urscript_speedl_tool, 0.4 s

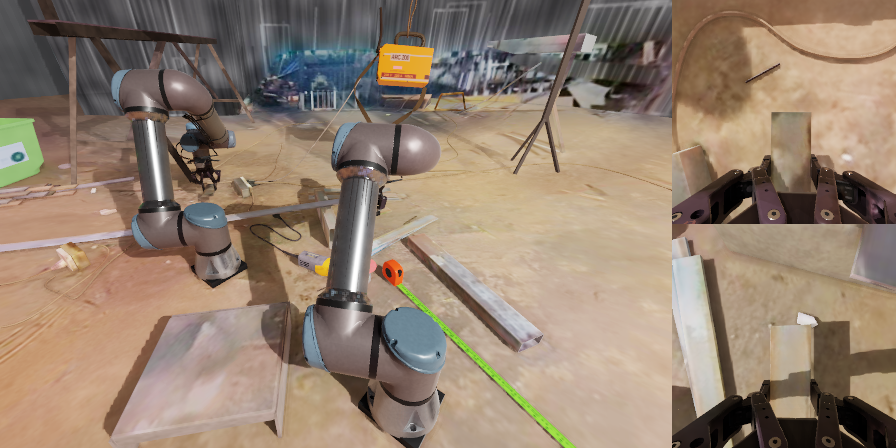R 167 607 1136, 0 100 0, -44 0 90, 51. L -643 605 1372, 0 100 0, -98 0 -21, 50. Camera 670, 0 51 86, 100 0 0

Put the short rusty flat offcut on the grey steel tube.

speedl(in_tool([-0.005, -0.111, -0.067, 0.00, 0.00, 0.00]), a=5) # right
rq_move(222) # right
speedl(in_tool([0.056, -0.063, -0.102, 0.00, 0.00, 0.00]), a=5) # left
rq_move(227) # left
